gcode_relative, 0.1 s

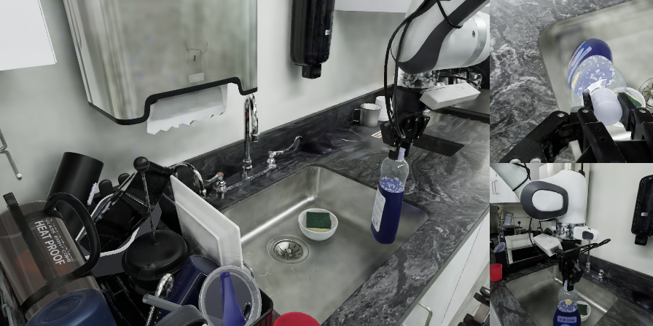R 464 -228 311, -2 0 -100, 25 97 -1, 32. Camera 167 522 668, 67 -57 -47, -66 -75 -2

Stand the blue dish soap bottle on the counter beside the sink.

G91 G1 X-0.1 Y0.1 Z8.8 A0.1 B-0.1 C-0.6 S0.0
